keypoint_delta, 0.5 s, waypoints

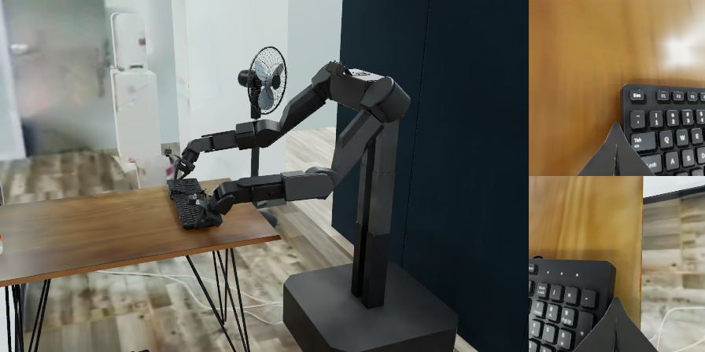R -376 771 2059, -45 76 -46, -38 31 87, 0. L -233 782 1625, -64 77 7, -26 -30 92, 0. Camera 795, 0 34 94, 100 0 0

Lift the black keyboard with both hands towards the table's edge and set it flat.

R495488515507500494506501493 L515477491503499510501500510
